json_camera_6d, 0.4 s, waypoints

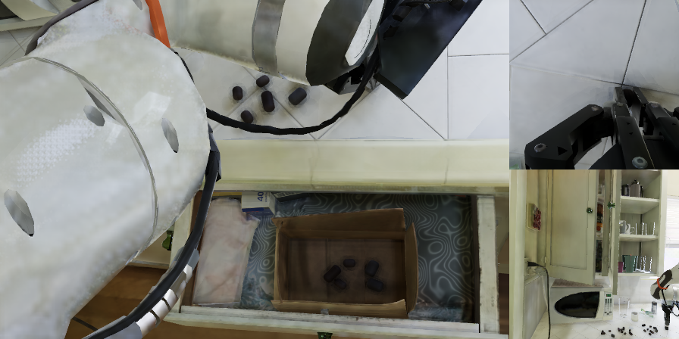R 142 -116 752, 26 30 92, -62 78 -8, 13. Camera 711, -26 -30 -92
{"arm": {"position": [0.142, -0.116, 0.752], "rotation": [0.737, 0.550, -0.394, -0.623, 0.778, -0.078], "gripper": 0.013}}

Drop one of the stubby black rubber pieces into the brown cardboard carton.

{"arm": {"position": [0.121, -0.100, 0.701], "rotation": [0.711, 0.581, -0.396, -0.653, 0.754, -0.066], "gripper": 0.000}}
